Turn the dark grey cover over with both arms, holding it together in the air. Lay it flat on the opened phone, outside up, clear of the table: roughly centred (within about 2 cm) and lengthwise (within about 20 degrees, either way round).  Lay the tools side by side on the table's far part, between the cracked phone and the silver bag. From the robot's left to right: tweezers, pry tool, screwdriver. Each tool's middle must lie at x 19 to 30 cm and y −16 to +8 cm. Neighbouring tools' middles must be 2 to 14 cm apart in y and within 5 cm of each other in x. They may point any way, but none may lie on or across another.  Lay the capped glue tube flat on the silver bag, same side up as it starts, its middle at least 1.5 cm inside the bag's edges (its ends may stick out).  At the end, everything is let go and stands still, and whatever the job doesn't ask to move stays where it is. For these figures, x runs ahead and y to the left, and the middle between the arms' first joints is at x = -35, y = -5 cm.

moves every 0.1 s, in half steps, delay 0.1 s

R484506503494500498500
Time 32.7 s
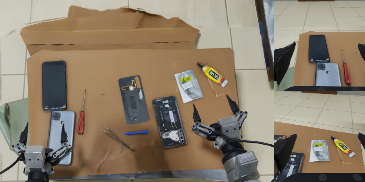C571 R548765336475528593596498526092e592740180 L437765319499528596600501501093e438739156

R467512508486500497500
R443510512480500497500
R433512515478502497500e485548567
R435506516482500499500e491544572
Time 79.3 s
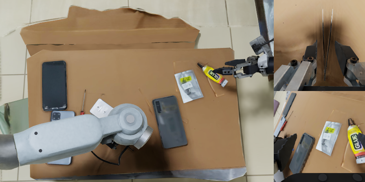C571 R557779362417553518554566552092e632694271 L481803315486599510560500580026e408708281

L500502500500500500480
L500502500500500500486
hold
L500494502
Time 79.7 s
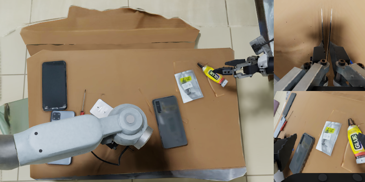C571 R557779362417553518554566552092e632694271 L481803315486599510560501580009e408707281

L500488502
L500470502
L502454502
L504466504
L502488502
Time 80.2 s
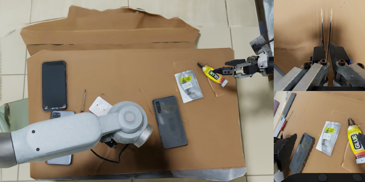C571 R557779362417553518554566552092e632694271 L481797315486598510560500580009e408705282

hold
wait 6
L497494512500506500500
L494492526500512500500
L486486551502522500500
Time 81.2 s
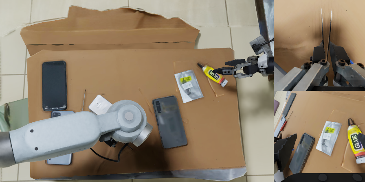C571 R557779362417553518554566552092e632694271 L481796316487599510564501577009e407703282

L482484565502532500500
L479484573502532500500
L479486573502532500500
L477490573502534500500
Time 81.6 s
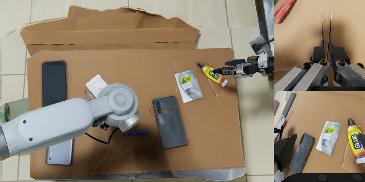C571 R557779362417553518554566552092e632694271 L477793330490599514582501558009e405699283

L475492572500532500500
L475500570500532500500
L475504570502532502500
L473508570502532502500e506504502
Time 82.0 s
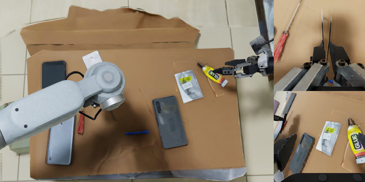C571 R557779362417553518554566552092e632694271 L473793344494599516594500535009e405696283

L477508571500534500500e510506505
L479514569500532500500
L480514565502528500500
L485512543500518502500
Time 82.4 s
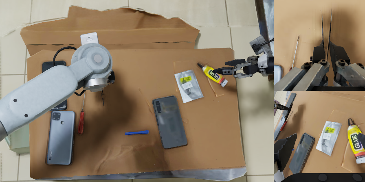C571 R557779362417553518554566552092e632694271 L469795358499598518600500510009e407696285

L486514533500514502500
L494516530500516500500
L488516527500512502500e515476515
L491514521500510502500e517470517
